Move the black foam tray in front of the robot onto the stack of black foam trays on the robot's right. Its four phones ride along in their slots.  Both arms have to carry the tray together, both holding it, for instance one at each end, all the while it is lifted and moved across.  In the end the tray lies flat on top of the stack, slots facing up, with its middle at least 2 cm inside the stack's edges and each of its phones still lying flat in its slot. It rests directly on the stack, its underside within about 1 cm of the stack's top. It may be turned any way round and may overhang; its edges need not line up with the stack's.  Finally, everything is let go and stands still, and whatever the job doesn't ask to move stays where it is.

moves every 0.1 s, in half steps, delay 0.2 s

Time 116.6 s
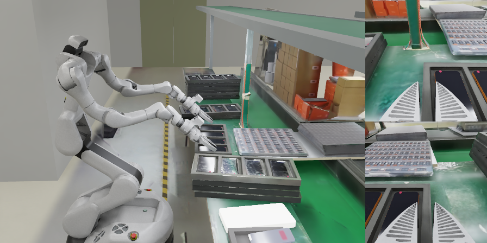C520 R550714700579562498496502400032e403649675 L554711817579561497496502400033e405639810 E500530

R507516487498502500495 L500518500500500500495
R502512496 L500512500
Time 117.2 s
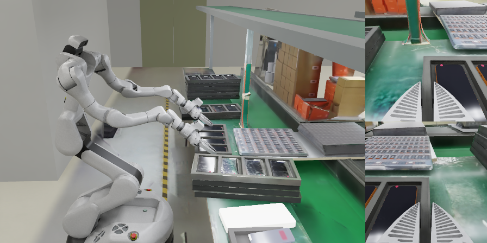C520 R550719699578562497495501400023e404649674 L554716817579561498496502400023e406639809 E500530

R502500504500498500485e505504484 L500498498500500500485
R505498492500500498485 L500498498500500500485
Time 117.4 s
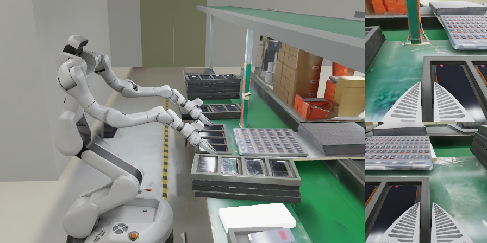C520 R550719700578562497495501400023e404649673 L554716817579561498496502400023e407639809 E500530

R502490498500500500492 L500490500500500500492
R502480498500500500492 L500480500500500500493
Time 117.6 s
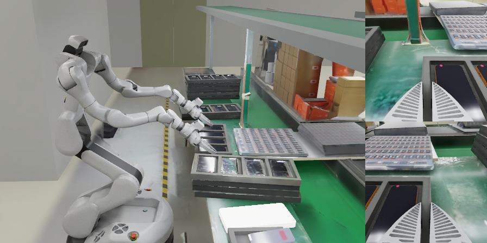C520 R550719700578562497496501400016e405649672 L554716817579561497495502400016e407639809 E500530

R502462496500500498492 L500462498500500500493
R499448492 L499448494
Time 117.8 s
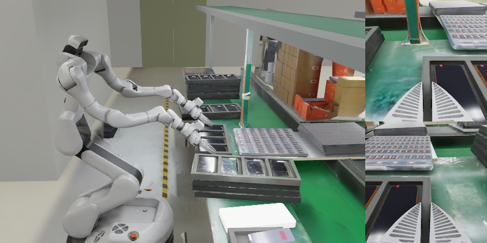C520 R550718699578562497496501400016e405650672 L554716816579561497495502400016e406639809 E500530

R498438482 L499436484
R500430474 L498428476
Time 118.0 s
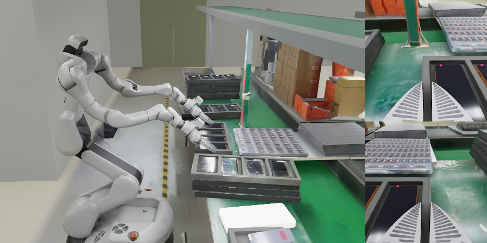C520 R551714699578562497496501400016e405650671 L554711815579561497495502400016e406639810 E500530

R499432464 L499428466
R498436458 L498434458
